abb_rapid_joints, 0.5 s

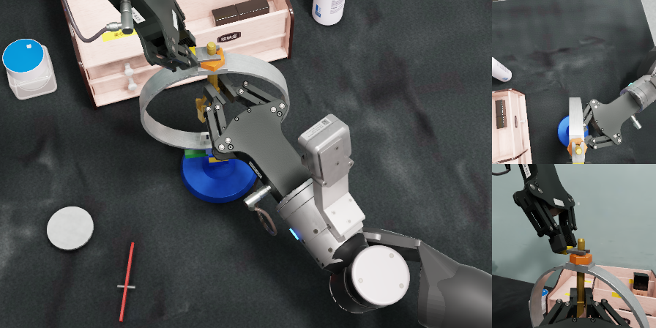R joints 34 29 -78 -84 32 -32 -39, 518 29 196, 87 45 21, 46 -89 0, 10. L joints -114 19 126 -63 -64 17 -64, 523 56 260, -2 -37 -93, -100 7 -1, 15. Camera 95 78 860, 44 -8 -89, -19 -98 0
T_ROB_R: MoveAbsJ [33.7,28.6,-77.5,-83.9,31.9,-31.8,-38.9], vmax, fine, tool0;
T_ROB_R: g_MoveTo 9.9;
T_ROB_L: MoveAbsJ [-114.2,19.0,126.3,-62.8,-63.9,16.9,-64.4], vmax, fine, tool0;
T_ROB_L: g_MoveTo 15.4;

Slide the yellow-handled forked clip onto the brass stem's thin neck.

T_ROB_R: MoveAbsJ [33.5,28.4,-77.6,-83.6,31.9,-31.9,-38.9], vmax, fine, tool0;
T_ROB_R: g_MoveTo 0.0;
T_ROB_L: MoveAbsJ [-114.0,19.0,126.3,-62.9,-63.9,16.9,-64.2], vmax, fine, tool0;
T_ROB_L: g_MoveTo 30.4;
